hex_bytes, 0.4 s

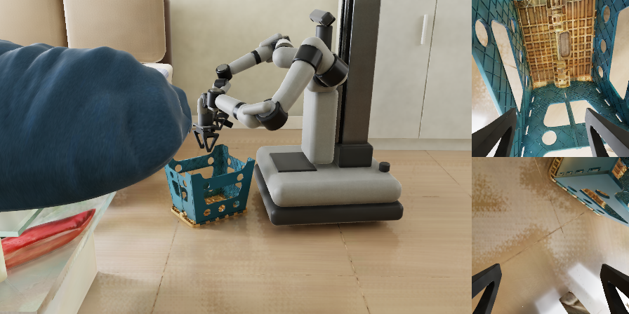R -91 613 2076, -9 89 -44, -38 -44 -81, 89. L -117 626 1822, -2 100 -9, 46 -7 -89, 62. Camera 878, 0 34 94, 100 0 0

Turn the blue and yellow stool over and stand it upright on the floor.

7F57F07A074185778203284D63A83B79F881771633
